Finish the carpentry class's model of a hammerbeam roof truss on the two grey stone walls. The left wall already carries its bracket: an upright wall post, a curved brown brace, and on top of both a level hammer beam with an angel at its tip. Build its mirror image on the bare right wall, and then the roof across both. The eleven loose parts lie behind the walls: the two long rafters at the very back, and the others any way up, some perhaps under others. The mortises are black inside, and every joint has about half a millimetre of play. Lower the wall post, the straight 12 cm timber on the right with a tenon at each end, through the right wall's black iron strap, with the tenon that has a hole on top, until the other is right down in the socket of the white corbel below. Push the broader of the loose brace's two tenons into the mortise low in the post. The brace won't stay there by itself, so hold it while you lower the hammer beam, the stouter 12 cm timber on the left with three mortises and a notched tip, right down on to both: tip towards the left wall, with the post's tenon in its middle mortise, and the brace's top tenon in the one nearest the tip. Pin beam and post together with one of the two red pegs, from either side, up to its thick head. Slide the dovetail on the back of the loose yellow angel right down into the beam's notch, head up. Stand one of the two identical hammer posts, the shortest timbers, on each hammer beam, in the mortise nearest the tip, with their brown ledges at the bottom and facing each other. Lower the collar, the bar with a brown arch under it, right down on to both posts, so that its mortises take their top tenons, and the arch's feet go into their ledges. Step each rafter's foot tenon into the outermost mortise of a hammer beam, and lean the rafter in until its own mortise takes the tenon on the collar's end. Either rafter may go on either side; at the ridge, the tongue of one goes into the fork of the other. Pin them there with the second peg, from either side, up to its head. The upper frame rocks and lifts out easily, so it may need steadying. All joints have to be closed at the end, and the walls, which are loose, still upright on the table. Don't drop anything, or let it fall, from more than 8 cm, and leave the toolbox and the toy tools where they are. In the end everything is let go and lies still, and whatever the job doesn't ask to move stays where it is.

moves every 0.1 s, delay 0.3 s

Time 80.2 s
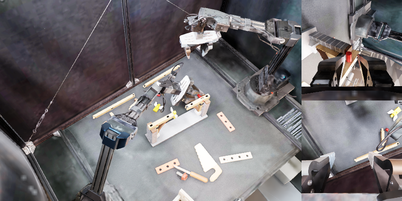C559 R551735452502600502402502482059 L560764417588547512458586473022

R496510493496500501500 L491499502
R492520486492501501500 L486496501
R488532477487503502500 L480490501
R484541471484504501500 L474484502
R477550464479508502500 L468473501503499499500
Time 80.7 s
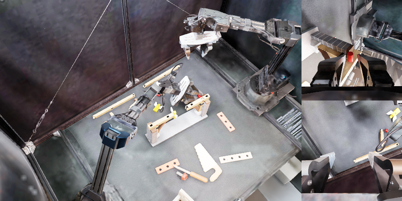C559 R550737451501600499402500481059 L559765416587547511457586472022

R473555460476512502500 L464466499503500499500
R466557460474517502500 L465457485503506502500
R462558462474521501500 L468453469503513505500
R457556470476526501500 L462460455503517514500
R454555477477529500500 L454470448503519522500
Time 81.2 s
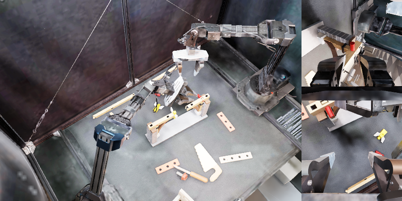C559 R541755436495596472401492493059 L551760412587548506455585473023

R456551486481529499500 L438479455504514530500
R458547494484528499500 L429486462505510535500
R465540500488524499500 L423486474507503537500
R471537503490521498500 L420486482507498539500
R481532504493515498500 L422482489507493536500
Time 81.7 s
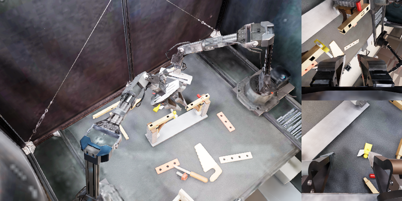C559 R522778426477583448406494533059 L534748390568572485426567491023

R488528504496510499500 L427479494508489532500
R493516502498506500500 L435477498508487526500
R498508501499503499500 L443477499507486522500
R501503500 L451482498505485518500
R501502499 L458486496503485515500
